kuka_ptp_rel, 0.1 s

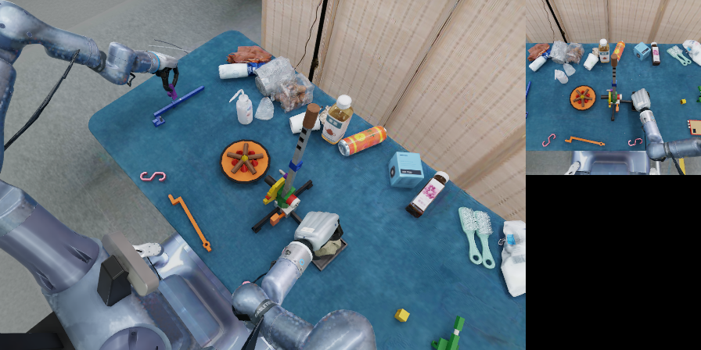R joints 64 -88 6 -104 -18 77 -81, 437 -171 75, 13 -20 -97, 88 47 2, 88, tips -13 80 136, -21 152 144, -24 79 88, -41 80 80, -57 82 66. L joints -52 -61 -11 -69 -49 32 81, 451 506 97, -7 -28 -96, 78 58 -23, 14, tips -1 99 115, 19 113 146, 19 78 80, 37 82 73, 54 83 64. Camera 181 -221 850, 32 34 -89, 73 -68 0

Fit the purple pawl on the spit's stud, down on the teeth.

R: PTP_REL {A1 -3.07, A2 2.92, A3 -1.41, A4 -2.64, A5 -5.00, A6 0.16, A7 3.16}
R: GRIP(96.0)
L: PTP_REL {A1 -1.64, A2 1.17, A3 -0.08, A4 -0.25, A5 -6.86, A6 -0.14, A7 3.50}
L: GRIP(0.0)
